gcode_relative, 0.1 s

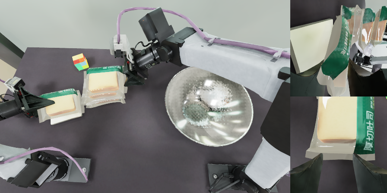R 309 91 128, -17 85 -50, 98 19 -2, 51. L 228 387 55, 57 -75 -33, 12 -32 94, 31. Camera 55 0 561, 39 4 -92, 4 -100 -2

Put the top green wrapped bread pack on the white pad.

T1 G91 G1 X0.0 Y0.0 Z0.0 A0.0 B0.0 C0.0 S50.4
T2 G91 G1 X0.2 Y0.4 Z0.1 A-0.1 B0.2 C0.0 S28.4
